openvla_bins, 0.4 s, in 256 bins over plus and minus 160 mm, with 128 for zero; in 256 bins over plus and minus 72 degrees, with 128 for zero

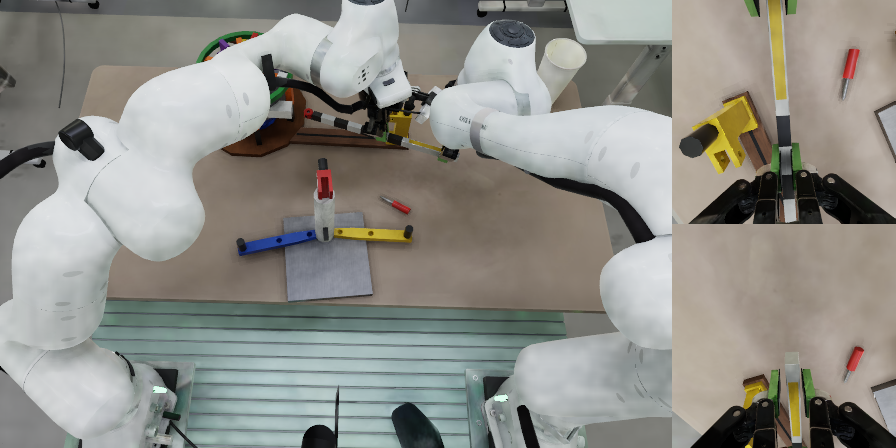R 227 -150 1108, -10 41 91, -35 84 -41, 20. L 97 -191 1126, 14 49 86, -35 84 -42, 13. Camera 1036, 1 -44 -90

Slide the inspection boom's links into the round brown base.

131 122 112 128 128 128 101 128 128 128 128 128 128 1
